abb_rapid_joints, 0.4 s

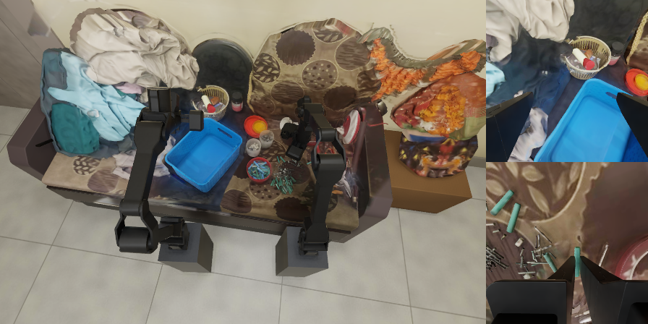R joints 2 121 89 -58 0 -62, 394 -217 31, 1 0 -100, 90 -44 1, 3. L joints -1 71 73 -44 0 1, 354 226 281, 75 0 -66, -2 -100 -2, 86. Camera -174 -15 966, 47 3 -88, 4 -100 -1
T_ROB_R: MoveAbsJ [2.2,120.6,88.6,-57.9,0.2,-62.0], vmax, fine, tool0;
T_ROB_R: g_MoveTo 3.4;
T_ROB_L: MoveAbsJ [-1.1,70.5,73.2,-44.1,-0.3,0.9], vmax, fine, tool0;
T_ROB_L: g_MoveTo 86.0;

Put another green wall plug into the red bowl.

T_ROB_R: MoveAbsJ [10.5,112.3,88.2,-66.2,0.2,-57.5], vmax, fine, tool0;
T_ROB_R: g_MoveTo 0.0;
